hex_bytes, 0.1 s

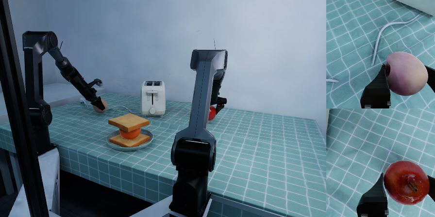R 215 309 970, 2 88 48, 100 0 -5, 72. L -333 315 1086, 49 81 30, 52 0 -85, 73. Camera 371, 0 29 96, 100 0 0

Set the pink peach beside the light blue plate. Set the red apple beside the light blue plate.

7D77CB7D18108057D75977F58537ED7E77FE813578
